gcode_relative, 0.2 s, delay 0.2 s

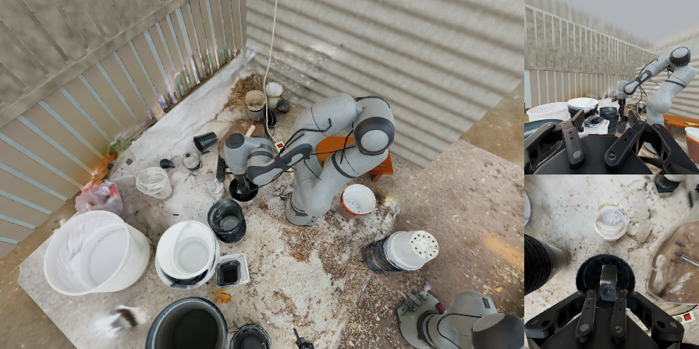R 150 -591 159, 0 0 -100, -68 -73 0, 33. L 435 -70 426, -32 -94 10, -95 32 1, 88. Camera 416 -161 1224, -31 -34 -89, -74 67 0

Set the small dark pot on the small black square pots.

T1 G91 G1 X0.0 Y0.0 Z0.0 A0.0 B0.0 C0.0 S51.1
